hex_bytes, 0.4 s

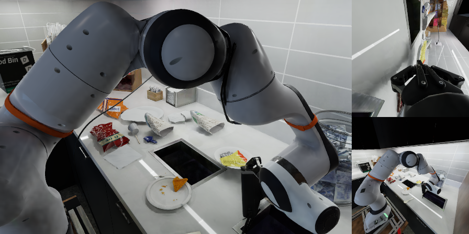R 243 522 645, -23 34 91, -6 -94 33, 4. Camera 574, 0 44 90, 100 0 0

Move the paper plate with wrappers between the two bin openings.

94A7D85E28067EB7FFFFF
